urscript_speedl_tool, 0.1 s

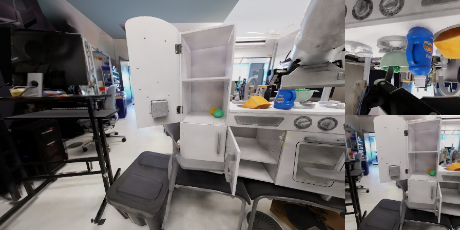R 462 11 437, 52 53 67, -81 5 58, 88. Camera 380, -1 24 97, 100 3 0

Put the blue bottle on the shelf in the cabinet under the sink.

speedl(in_tool([0.011, 0.001, 0.031, -0.02, -0.10, 0.09]), a=5)
rq_move(0)
